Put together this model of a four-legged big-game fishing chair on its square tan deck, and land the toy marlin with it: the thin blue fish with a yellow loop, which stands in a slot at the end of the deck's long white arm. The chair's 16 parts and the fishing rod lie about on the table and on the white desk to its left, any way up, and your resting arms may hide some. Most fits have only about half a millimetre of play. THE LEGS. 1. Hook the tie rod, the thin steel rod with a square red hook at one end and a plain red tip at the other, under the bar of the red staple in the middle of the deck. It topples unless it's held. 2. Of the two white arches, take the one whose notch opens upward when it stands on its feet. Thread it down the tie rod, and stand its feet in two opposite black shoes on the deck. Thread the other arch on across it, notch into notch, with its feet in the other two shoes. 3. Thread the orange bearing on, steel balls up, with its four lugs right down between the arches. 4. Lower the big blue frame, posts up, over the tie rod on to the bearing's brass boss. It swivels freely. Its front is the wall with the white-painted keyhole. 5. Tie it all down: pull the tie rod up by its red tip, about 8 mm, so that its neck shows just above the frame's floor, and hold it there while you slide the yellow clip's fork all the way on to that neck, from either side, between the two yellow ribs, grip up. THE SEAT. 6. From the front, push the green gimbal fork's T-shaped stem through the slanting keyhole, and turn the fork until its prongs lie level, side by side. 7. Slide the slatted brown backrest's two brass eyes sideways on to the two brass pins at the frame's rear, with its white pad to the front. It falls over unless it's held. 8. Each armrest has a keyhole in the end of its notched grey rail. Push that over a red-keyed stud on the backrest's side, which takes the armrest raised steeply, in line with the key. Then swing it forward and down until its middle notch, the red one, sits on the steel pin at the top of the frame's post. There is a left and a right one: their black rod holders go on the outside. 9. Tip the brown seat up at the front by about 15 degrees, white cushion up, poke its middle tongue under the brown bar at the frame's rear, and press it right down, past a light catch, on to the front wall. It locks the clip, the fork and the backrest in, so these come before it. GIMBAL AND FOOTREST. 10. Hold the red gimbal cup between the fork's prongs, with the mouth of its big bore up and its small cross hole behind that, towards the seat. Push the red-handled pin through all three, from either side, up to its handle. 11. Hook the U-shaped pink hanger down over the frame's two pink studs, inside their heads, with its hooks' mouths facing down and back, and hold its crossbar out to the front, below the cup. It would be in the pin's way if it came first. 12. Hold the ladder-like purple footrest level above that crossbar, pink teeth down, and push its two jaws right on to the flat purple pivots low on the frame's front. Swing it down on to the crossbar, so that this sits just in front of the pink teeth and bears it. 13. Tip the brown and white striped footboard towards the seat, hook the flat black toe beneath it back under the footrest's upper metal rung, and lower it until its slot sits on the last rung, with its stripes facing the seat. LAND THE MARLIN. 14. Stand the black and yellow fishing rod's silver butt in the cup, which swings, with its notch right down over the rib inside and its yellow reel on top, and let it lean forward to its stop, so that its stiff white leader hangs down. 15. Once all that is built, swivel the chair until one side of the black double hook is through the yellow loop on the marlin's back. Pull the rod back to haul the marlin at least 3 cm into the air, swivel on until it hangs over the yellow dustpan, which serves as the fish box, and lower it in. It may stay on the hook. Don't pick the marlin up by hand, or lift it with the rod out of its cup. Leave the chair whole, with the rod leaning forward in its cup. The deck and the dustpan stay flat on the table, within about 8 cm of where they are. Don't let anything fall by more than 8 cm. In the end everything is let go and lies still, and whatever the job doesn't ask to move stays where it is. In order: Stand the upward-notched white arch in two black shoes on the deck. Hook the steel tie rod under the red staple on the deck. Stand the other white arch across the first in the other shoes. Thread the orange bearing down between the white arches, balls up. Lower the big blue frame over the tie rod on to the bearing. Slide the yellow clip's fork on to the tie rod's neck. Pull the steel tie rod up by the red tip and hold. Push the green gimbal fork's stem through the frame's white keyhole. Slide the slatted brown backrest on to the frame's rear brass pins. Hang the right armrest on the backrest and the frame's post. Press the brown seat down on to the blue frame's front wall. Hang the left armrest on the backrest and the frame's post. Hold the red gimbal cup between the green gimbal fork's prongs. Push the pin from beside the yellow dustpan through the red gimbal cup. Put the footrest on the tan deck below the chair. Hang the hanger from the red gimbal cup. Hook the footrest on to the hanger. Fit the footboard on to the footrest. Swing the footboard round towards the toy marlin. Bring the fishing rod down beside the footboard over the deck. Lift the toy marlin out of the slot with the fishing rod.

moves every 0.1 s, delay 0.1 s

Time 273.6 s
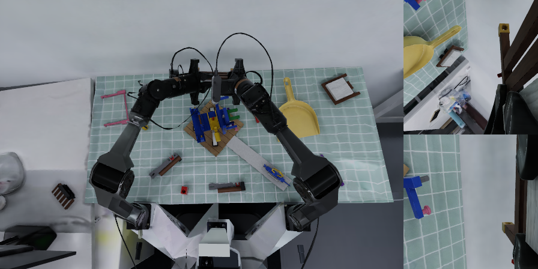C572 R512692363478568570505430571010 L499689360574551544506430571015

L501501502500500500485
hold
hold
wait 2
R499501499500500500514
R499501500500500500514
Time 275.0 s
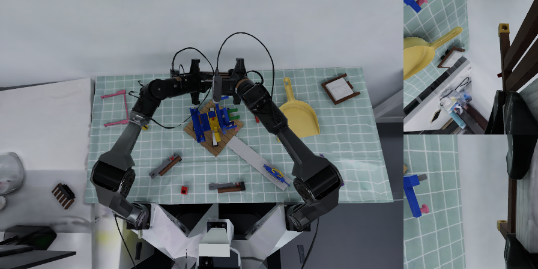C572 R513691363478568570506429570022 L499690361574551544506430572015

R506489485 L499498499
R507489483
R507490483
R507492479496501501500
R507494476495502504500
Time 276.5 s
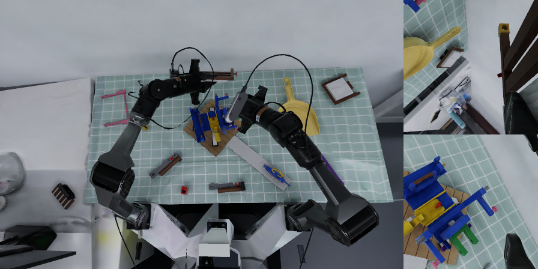C572 R518686333458569559549462578022 L499689360574551544506430571015

R505510477488511519500
R505510478488511519500
R505509481489510517500
R504508484489510516500
R504507487491508513500
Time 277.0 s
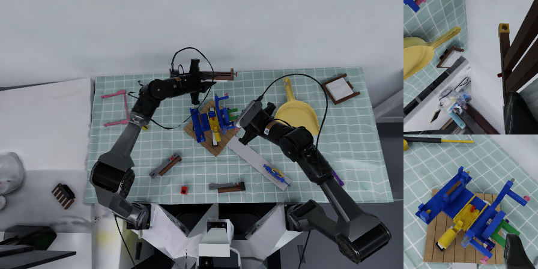C572 R519689323450566556566488574022 L499689360574551544506430571015

R504507488492507511500
R503505493495505507500 L496505500502501504490
R502503498497503503500 L491511500505502508490
R501502501 L485518499509503514490
R501502501 L480523499511504519490
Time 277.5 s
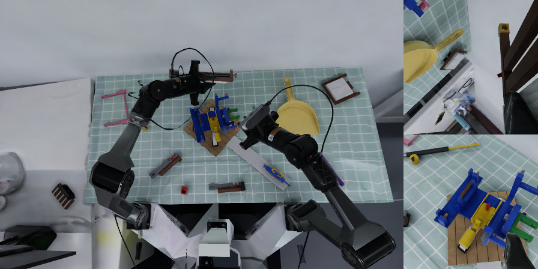C572 R520690320447564555572499570022 L498691360573553544510429569015

R501502501 L477523501513504521490
R501502501 L475522502514504522490
R501502501 L475521502514505522490
R501502501 L475520501514506522490
R501502501 L475518501514507522490
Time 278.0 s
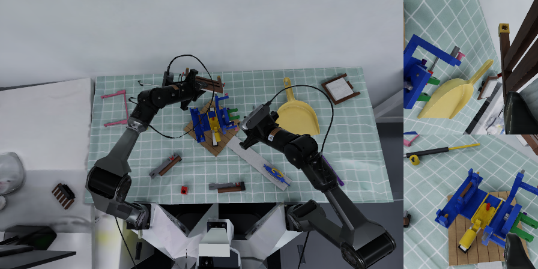C572 R520690320447564555572500570022 L488702358559565548538425554015

R501502501 L475517501514508522490
L475515501514508521490
L476514502514508521490
L482509503511505515490
L484507503510505513490
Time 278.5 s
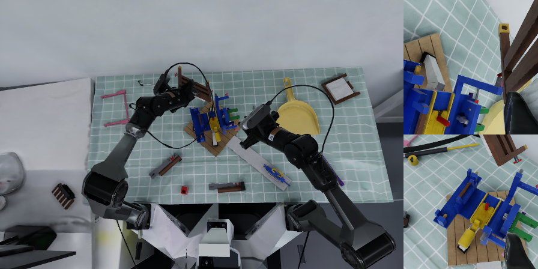C572 R520690321447564555572500569022 L480708356548571551561431538015

L485506502509505512490
L485505502509506513490
L488503503507504510490
L490502504506503509490
L491502504506503508490
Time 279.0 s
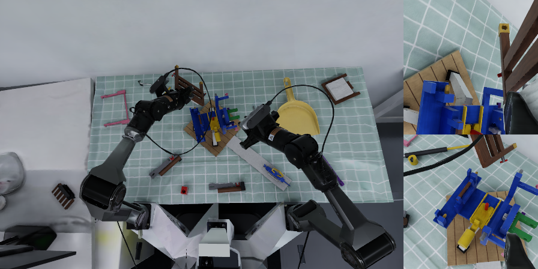C572 R520690321447564555572500569022 L476711356542573554573437527015

L490503503506504509490
L490503503507504509490
L489502503507504509490
L492501504506503506490
L495499504504501504490
